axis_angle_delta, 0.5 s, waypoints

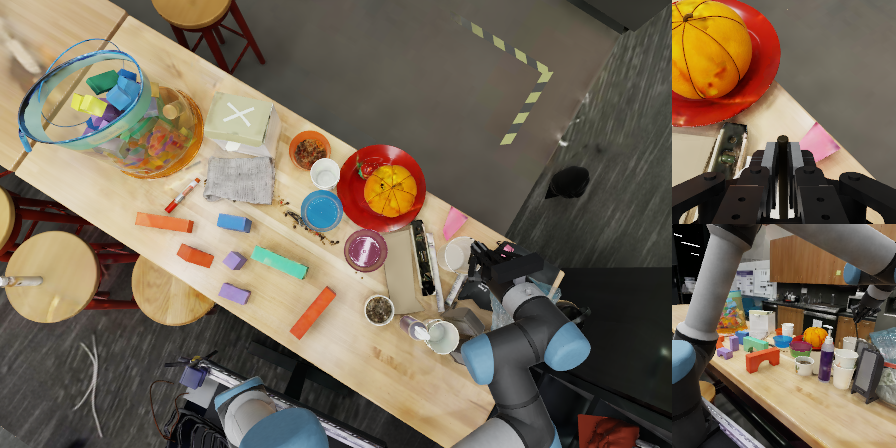R 659 -260 215, 50 42 -76, 64 -77 0, 6. Camera 497 30 1078, 11 4 -99, 38 -92 0

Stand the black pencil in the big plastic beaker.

position: -0.3 0.4 -10.0; rotation: 0.82 0.45 0.36 0.3; gripper: 0.0
